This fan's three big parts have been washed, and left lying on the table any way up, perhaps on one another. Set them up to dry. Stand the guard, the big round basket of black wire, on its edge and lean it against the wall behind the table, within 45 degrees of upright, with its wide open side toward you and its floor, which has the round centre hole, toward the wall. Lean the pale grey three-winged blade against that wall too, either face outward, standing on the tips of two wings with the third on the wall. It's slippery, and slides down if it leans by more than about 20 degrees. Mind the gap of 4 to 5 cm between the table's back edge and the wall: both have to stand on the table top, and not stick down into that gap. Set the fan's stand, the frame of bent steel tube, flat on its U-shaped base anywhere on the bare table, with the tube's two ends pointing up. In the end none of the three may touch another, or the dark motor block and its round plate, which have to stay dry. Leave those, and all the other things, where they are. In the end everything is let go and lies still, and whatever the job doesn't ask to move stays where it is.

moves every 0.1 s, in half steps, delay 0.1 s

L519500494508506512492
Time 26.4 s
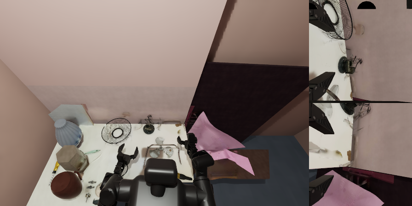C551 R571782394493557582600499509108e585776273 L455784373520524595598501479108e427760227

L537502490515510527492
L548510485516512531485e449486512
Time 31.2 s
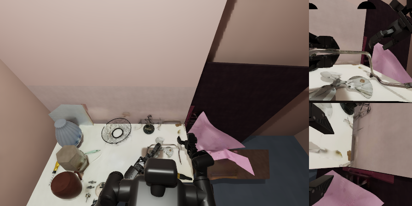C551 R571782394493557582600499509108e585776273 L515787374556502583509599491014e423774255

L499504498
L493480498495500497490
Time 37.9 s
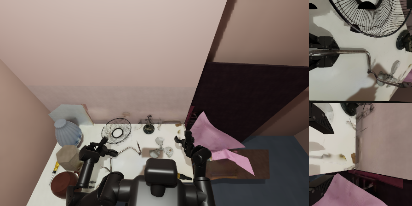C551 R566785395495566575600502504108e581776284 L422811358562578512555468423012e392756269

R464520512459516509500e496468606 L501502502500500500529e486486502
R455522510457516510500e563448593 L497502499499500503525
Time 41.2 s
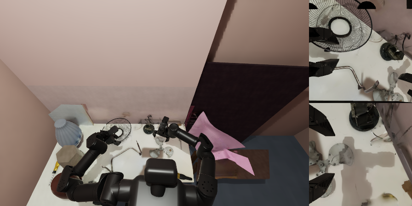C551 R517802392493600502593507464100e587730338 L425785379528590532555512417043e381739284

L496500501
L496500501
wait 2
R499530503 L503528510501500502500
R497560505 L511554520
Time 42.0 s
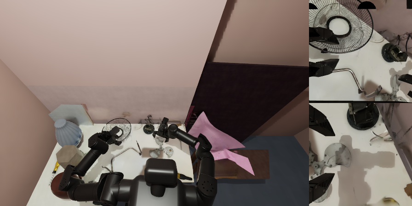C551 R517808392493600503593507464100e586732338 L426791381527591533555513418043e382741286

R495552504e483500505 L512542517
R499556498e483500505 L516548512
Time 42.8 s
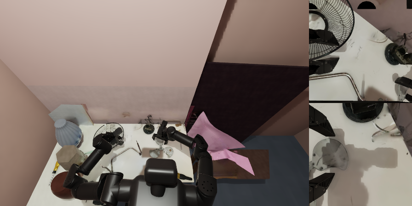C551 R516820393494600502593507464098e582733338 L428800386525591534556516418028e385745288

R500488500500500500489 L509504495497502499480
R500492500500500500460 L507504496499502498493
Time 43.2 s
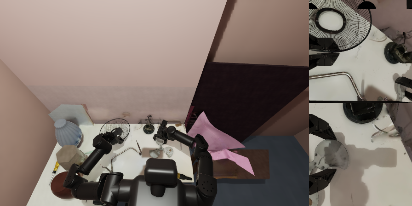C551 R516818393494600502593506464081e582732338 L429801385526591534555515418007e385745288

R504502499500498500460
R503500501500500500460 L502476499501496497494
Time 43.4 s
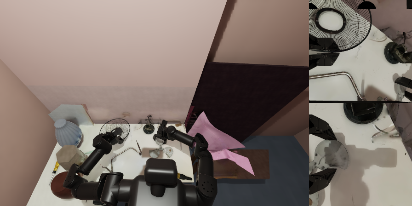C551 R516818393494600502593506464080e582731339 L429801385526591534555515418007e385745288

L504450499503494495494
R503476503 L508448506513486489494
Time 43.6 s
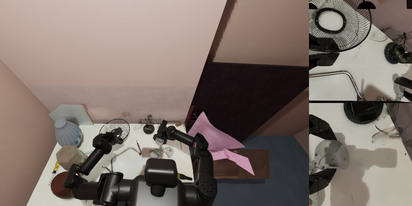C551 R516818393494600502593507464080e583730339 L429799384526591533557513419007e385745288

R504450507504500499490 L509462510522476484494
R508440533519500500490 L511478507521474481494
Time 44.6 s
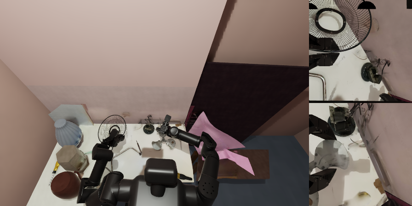C551 R522799409496594534593516466080e593725338 L433788391528571564584514447007e402766276

R516468537525500498490 L504474526515482489494
R519462546531500498490 L503468535519478486494
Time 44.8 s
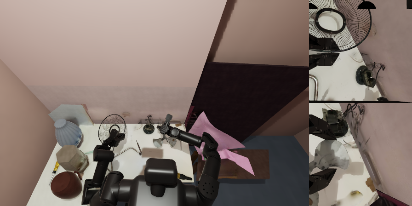C551 R524795414497589545592520467080e595724337 L433786394526565571589513456007e410771275

R518470536523502499490 L506474525515484489494
R517474534522502497490 L505470528517482488494
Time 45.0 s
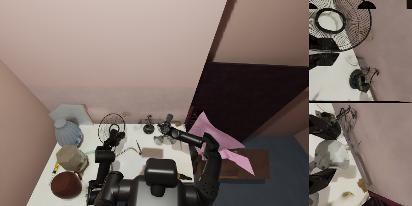C551 R526791419498585553592522469080e597724336 L434784396524561575592510462007e414774275

R520464548531502498490 L501466535520476485494
R515474533523500499490 L504474526515484487494e542516501
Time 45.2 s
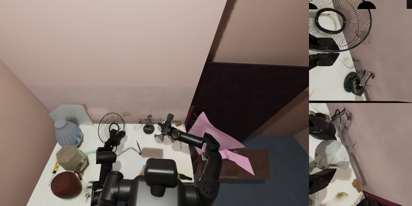C551 R528787424499578562592525470080e598724336 L434782400521555581595508470007e421777274

R516478531522500497490 L502472527515484489494e542512501
R521470546531502498490 L496466535520476485494
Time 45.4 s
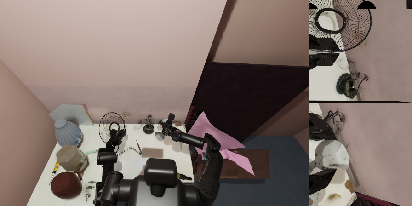C551 R530784427499573569592527472080e599724335 L434780402518550585597505477007e427779275

R528468554537504499490 L504464539523472480494
R529472552537504497490 L504462539523472480494
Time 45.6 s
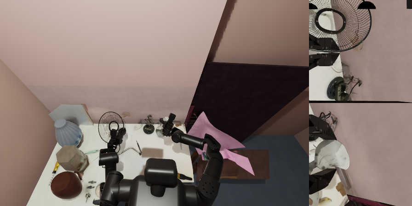C551 R532780433500563577592530475080e600725335 L434777406512543589599500486007e435781275

R527480550535502497490 L503460541523474480494e559506502
R527482550535502497490 L505460541523474480494e525502498
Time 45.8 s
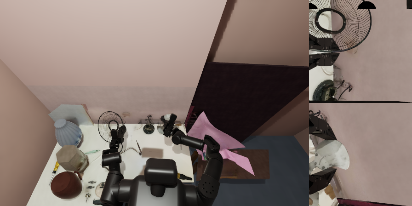C551 R534776439502552585592532479080e599727334 L434773410506535593600494496007e443782275

R527496550537504497490e482548489 L500464538522472483494
R523506547535504497490e471556488 L503470535519474481494
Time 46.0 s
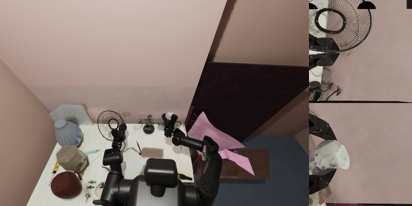C551 R537773444503539592592534483080e598730333 L433769414498528596599487506007e446782275

R516516524518502498490 L507482523513486488494e489500499
R509510508 L503480522512488490494e493500504
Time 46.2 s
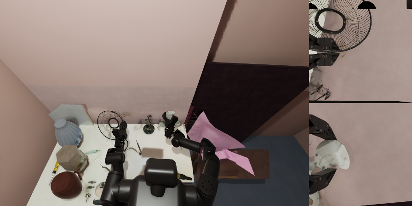C551 R539774448504530595593535486080e596734333 L433767417491523597597480513007e447782275

L498478526513484489494
L505476528515484489494
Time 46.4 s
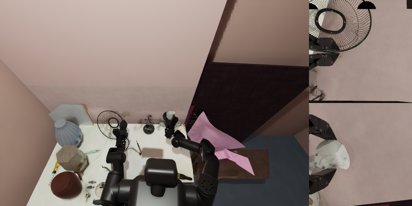C551 R540775449504528596593535486080e595735332 L433766418488520597596478516007e446782275

L507484517510492493494e487500506
L505490515508494493494e479500507
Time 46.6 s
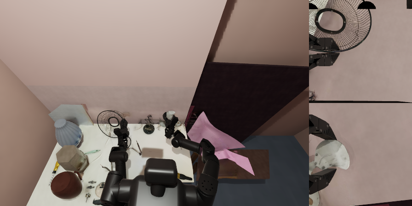C551 R540775449504528596593535486080e595736332 L433764421482516597594472521007e447782276

L499490515507492496494
L504490518506492494494
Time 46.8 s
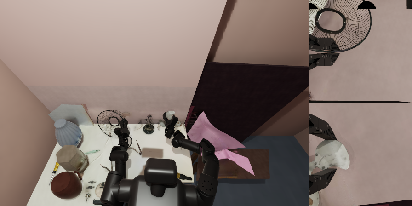C551 R540775449504528596593535486080e595736332 L433764423480514597593470523007e446782277

L501486516509492495494e488498514
L501488516509492495494e475498512
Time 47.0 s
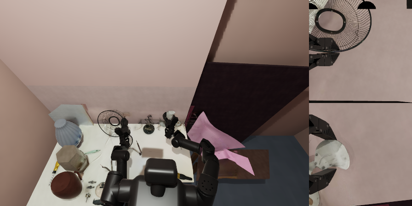C551 R540775449504528596593535486080e595736332 L433764424478513597592469525007e447782278

L501490516509492495494
L504490513507496496494
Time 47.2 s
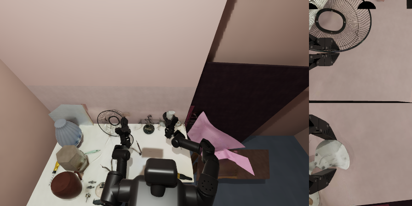C551 R540775449504528596593535486080e595736332 L432763426474511596590466528007e444782279

L502492506e482498508
L501492502e476498503
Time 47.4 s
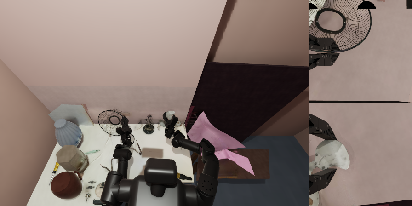C551 R540775449504528596593535486080e595736332 L432763427473510596589464528007e444782280

L503492501
L504494501
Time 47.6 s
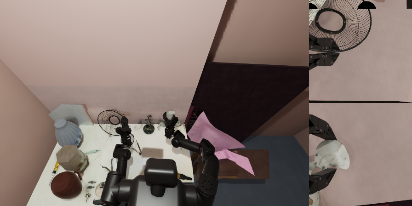C551 R540775449504528596593535486080e595736332 L432763427473509596589464528007e442782281

L500492500
L500492500
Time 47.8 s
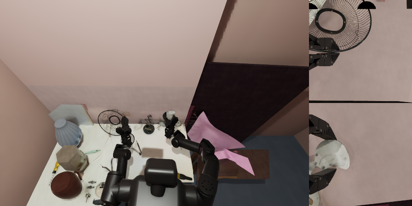C551 R540775449504528596593535486080e595736332 L432763427473509596589464528007e442782281

L500492500
L500492500
L500492500
L500494500
hold
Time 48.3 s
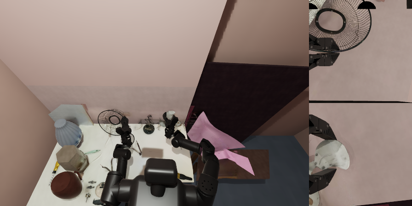C551 R540775449504528596593535486080e595736332 L432762427473509596589464528007e442782281

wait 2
R500508519503502501490 L492490513501494489494
R500516540503504501490 L481482527500488479494
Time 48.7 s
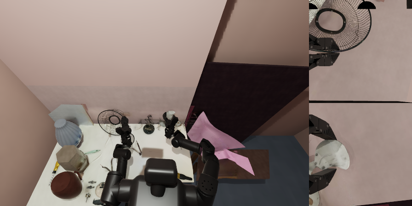C551 R540775450504527596593535486080e594736332 L432762427473509596588463529007e443782282

R502522531 L478480536498486473494e505494555
R503516516 L476480535498486473494e493490557
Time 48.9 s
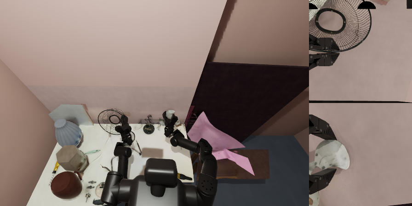C551 R539776453505527596592536485080e591737333 L430760430469512594583455533007e445781286

R502512506 L478478536499486477494
R501504502 L481478538501486477494
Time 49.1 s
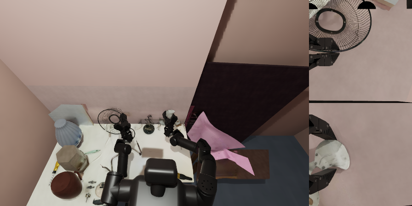C551 R540778455505527596592536485080e589738334 L427758434465516593577448537007e445780291

R500502500500502500518 L488494527500492485494e486490536
R502502499500502500518 L495508516e461494515
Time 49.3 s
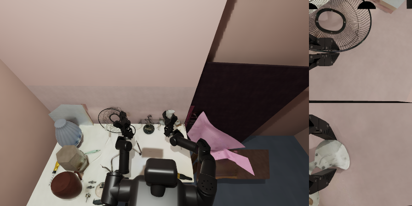C551 R540778455506527596592536485080e589738334 L426756437463518591571442540007e446779296

R502502499500500500516 L500512506
R502502499500500500508 L507508502
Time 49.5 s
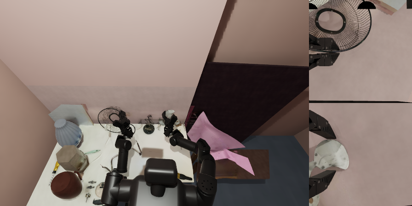C551 R539778455506526596592536485092e589738334 L425756438462518591570442541007e442779298

R500498481 L503504501500502500530e465496501
R500492462 L503504501500502500530e453494503
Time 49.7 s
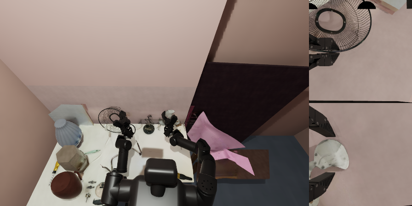C551 R540777454506526596592536485097e589738333 L425756438462518591570441541009e441778298

R498490442 L503508501499500503525
R496488430 L506514500496500501510
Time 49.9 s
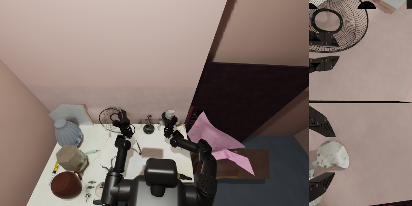C551 R540776450506526596592536484097e592738332 L425755438463517591570441540029e437778298

R494488435 L503512501e469492502
R497496463e522508484 L509508482e461494489
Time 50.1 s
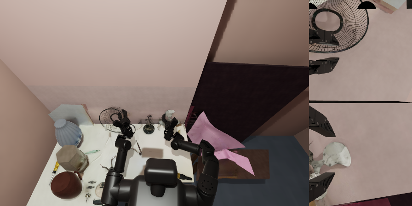C551 R539774443506526596592536484097e596737331 L425755438462518591570441540035e435777298

R500502487e509510489 L516504465
R503506497 L525506459
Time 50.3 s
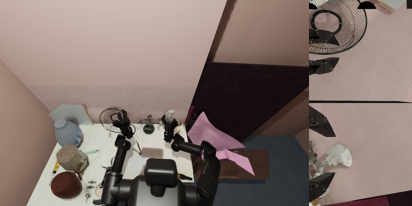C551 R539774441505526596592536485097e598738330 L426754436462517591570442541035e432777297

R502504499 L518506465
L514506472e475498481
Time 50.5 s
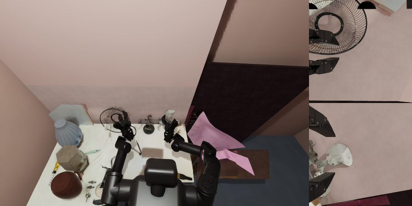C551 R539774441506526596592536485097e598738329 L428754432462517591570441540035e431777294

L512508477e472496486
L511508482
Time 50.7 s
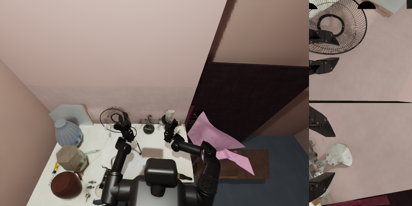C551 R539774441506526596592536485097e598738329 L428753430462518591570441541035e429777293

L510510484
L508510485
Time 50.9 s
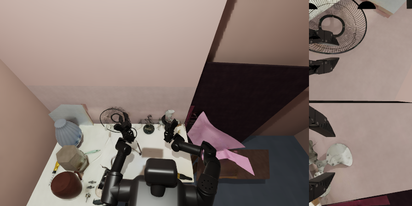C551 R539774441506526596592536485097e598738329 L430753428462517591570442540035e428777292

L508510485
L506510486e484498490
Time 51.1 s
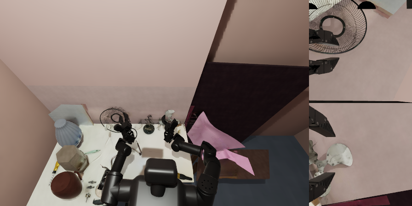C551 R539774441506526596592536485097e598738329 L430752427462517591570441540035e427777291

L505510488e483496493
L504510494
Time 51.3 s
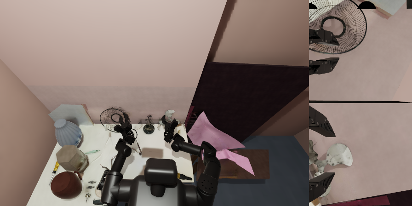C551 R539774441506526596592536485097e598738329 L430752425462517591570441540035e426777290

L503512497
L499512498
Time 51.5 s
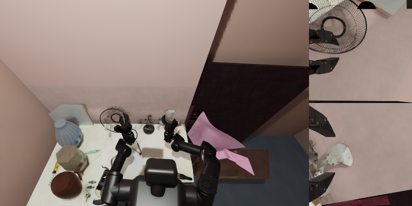C551 R539774440506526596592536485097e598738329 L431752425462517591570442540035e425777290

L500512500
L500512500
L500512500
L500512500
L500512500
L500510500
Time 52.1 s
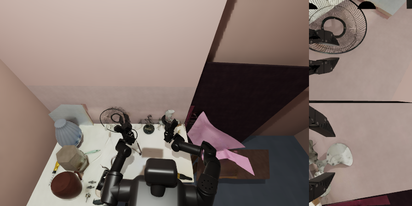C551 R539774440506526596592536485097e598738329 L431752425462518591570442540035e425777290

L500508500
L500506500
